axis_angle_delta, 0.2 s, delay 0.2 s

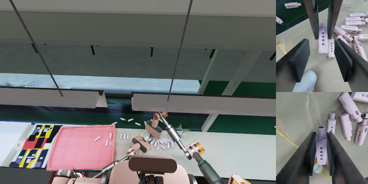R 473 -53 64, -7 5 -100, -64 -77 1, 13. L 444 -27 71, 59 -49 -64, -64 -77 -1, 33. Camera -122 42 1242, 69 3 -72, 5 -100 1

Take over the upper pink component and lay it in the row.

right position: 0.1 -0.1 0.1; rotation: -0.83 0.38 0.40 0.1; gripper: 0.0
left position: 0.2 -0.3 -0.6; rotation: -0.92 0.39 -0.10 0.4; gripper: 0.0
